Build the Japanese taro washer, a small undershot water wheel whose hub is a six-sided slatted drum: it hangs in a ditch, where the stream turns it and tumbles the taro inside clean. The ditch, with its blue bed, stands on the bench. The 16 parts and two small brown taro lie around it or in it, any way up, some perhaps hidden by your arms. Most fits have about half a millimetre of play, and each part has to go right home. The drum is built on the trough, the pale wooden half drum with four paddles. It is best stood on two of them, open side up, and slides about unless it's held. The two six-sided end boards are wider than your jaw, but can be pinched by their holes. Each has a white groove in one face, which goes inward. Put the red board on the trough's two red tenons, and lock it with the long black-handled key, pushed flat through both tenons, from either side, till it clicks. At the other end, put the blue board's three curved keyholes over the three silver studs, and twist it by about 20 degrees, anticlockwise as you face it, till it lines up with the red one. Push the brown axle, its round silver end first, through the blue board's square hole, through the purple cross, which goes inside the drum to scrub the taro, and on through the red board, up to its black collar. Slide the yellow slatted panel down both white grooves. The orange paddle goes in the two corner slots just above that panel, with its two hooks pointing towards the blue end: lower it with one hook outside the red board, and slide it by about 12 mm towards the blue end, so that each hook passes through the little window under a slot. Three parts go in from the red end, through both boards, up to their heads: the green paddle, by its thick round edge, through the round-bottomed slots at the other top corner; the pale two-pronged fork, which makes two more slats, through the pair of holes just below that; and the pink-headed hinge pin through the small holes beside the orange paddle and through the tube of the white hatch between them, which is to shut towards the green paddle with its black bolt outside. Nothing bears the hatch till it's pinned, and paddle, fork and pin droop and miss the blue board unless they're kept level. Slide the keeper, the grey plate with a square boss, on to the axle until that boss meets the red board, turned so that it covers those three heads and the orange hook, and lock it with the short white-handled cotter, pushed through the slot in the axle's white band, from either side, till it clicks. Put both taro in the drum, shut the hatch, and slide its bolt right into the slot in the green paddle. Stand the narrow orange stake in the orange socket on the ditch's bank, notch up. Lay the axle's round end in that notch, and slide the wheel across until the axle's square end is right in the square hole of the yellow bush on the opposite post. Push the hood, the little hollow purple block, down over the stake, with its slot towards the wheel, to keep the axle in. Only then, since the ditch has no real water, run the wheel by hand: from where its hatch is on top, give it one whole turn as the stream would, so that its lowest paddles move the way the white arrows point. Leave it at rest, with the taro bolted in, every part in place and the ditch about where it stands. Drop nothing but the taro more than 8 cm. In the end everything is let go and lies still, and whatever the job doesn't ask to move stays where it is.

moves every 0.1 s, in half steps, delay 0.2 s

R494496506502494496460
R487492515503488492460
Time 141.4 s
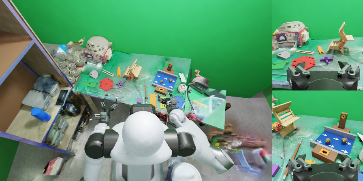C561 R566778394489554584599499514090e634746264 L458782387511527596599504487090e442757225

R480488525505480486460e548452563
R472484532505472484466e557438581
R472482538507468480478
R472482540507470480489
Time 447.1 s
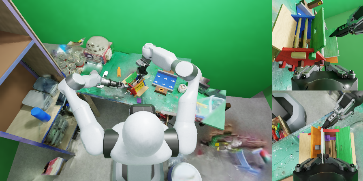C561 R515769419478596482428497569004e580664365 L501776406595530493528408473012e418681356

R500500500500500498514
R498500500500500498509
R498500502500500500506
R500498506
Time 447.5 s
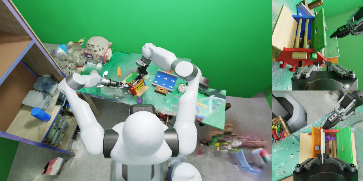C561 R515769419479596482428497569009e580664365 L501776406595531493528408473019e418681356

R502498504
R500500502
hold
hold
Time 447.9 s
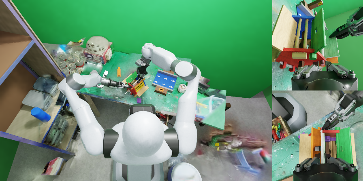C561 R515769419479596482428497569013e579665365 L501776406595531493528408473018e418681356

R496496506500500500508 L490496499
R493494512500500500508 L478494497
R487492515500500500506 L462492500
R483492513 L454490503
R489494509 L468494506
R489498509 L474496506
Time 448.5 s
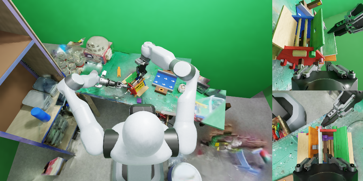C561 R513768422479596482428498569020e577666366 L496774406595530493527407473018e417680355

R485502513 L474494502
R481506513 L478498503
R483506513e489524509 L488500503
R491504509e496518506 L494502498e490502493
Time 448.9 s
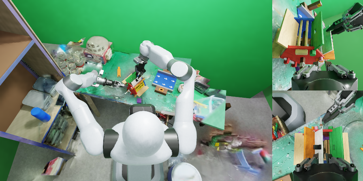C561 R511768424479596482428497569020e574667367 L492773406595530493527408473018e415680354

R488504507 L494502498e490502493
R490508507 L496502500
R488510505 L498504498
R490506507 L498504498
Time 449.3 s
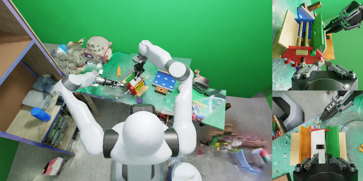C561 R509769426479596482428497569020e572671368 L492772406595530493527408473018e414680353

R489504509
R490502507
R494500500
hold
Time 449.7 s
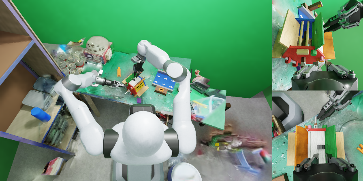C561 R507770428479596482428497569020e569673368 L491773406595530493528408473018e414680353

hold
hold
R502484502 L485506509501498508540
R506470506 L471510518501496516540
R511462513502500498509 L454512531504496524540
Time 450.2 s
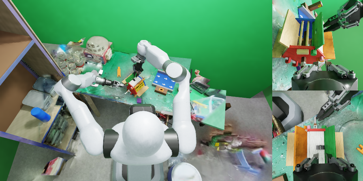C561 R507770427479596481428498569020e569673368 L490774407594532494530408474029e414679353

R515462515502500498509 L444516538506494528540
R509472511502500498506 L454512533505496522530
R515490515504500496500 L456510531503496520516
R525504518506500494500 L446518537506494528500
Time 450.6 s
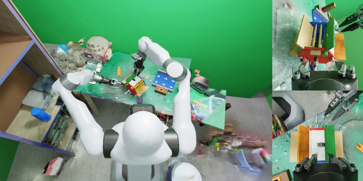C561 R509763429481596482428498569028e569671368 L481777412588547498545415473086e414674352

R529508516506500494500 L452512535506496524500
R533524520507500492500 L454508535505496522500e525472508
R540540524507500490500 L442518538506494528500e531472510
R533540516505500490500 L448512535506494526500
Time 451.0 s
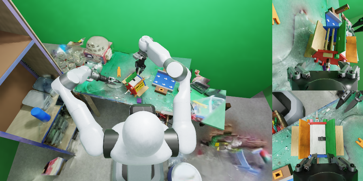C561 R514765433485598486428499569028e569671368 L471781418579561502560424473089e416670352

R529544516505500492500 L450510535506494524500
R529546518505500492500 L446514537506494528500
R529544510503500492500 L454510535504496524500e533484512
R514534507e508522505 L454508535503496522500e535488514
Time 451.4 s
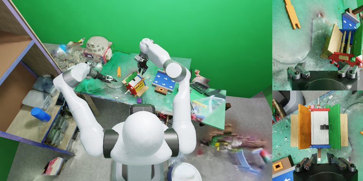C561 R521774437492599490428501569028e569673369 L459785425565576507575439474089e420666353

R506530504e508524505 L442516540506494528500
R500526500 L448512535506496524500
R502512502 L454508533505496522500
L444514540506494528500
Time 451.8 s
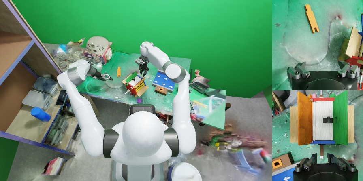C561 R523780437494599491428502569028e569677369 L450788431551585511584452475089e425665355

L454512533504496524500
L456510535504496524500
L444518538506494528500
L454512533505496522500
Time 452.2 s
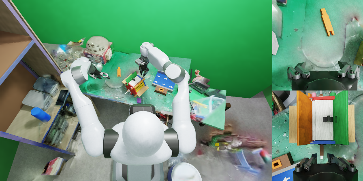C561 R523780438494599491428501569028e569678370 L440791437537592515592467477089e429664357

L454512533503496522500
L442516540506494528500
L456512535506496524500
L456512533503496522500
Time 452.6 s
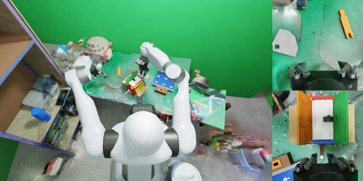C561 R523780438494599491428501569028e569678370 L428795444516597519597488481089e433667360

L446514537504494526500e507530512
L454514535506496524500e503528508
L468510530505496518500
L468508526503496516500
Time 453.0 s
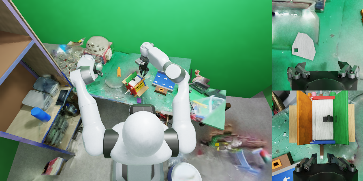C561 R523780438494599491428501569028e569678370 L417798450498598522599505484089e436672362

L476506526503498514500
L477504521505498512500
L483504517503498510500
Re508506501 L491502513502500506500
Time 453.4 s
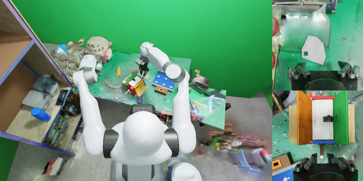C561 R523780438494599491428501569028e569678370 L412800454489597523598515486089e437676363

Re508506501 L493500512502500506500
R496500496 L491500511502498506500
L491502513500498506500e496514502
L491502513500500506500e496516500
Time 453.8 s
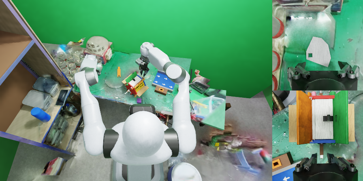C561 R523780438493599491428501569028e570679370 L409801455483596524597520488089e438679364

L491500515504498504500
L493498510
L498498506
L500498504
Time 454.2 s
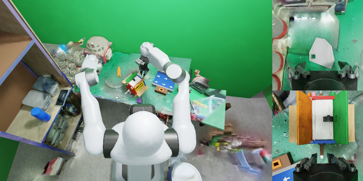C561 R523780438494599491428501569028e570679370 L407802457479595524596524488089e438681364

L500498504
L502498504
L502498504
L500498504
L500498504
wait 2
